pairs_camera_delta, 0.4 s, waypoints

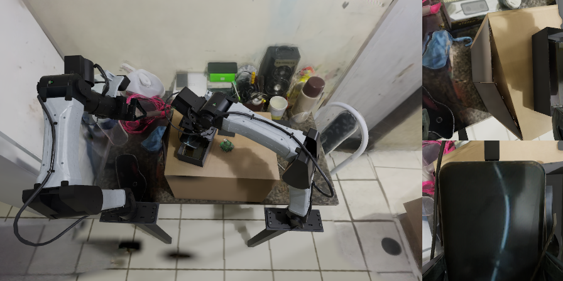R -51 -49 762, -21 5 98, 88 44 17, 72. L -260 -90 698, 39 8 92, 91 10 -39, 97. Camera 1039, 1 -51 -86

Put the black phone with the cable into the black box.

R: position x=+2 y=+25 z=+16 rotation rx=-2.3 ry=+2.7 rz=-3.2 grip=-7 | L: position x=+0 y=+0 z=+0 rotation rx=-0.1 ry=+0.0 rz=+0.0 grip=+1
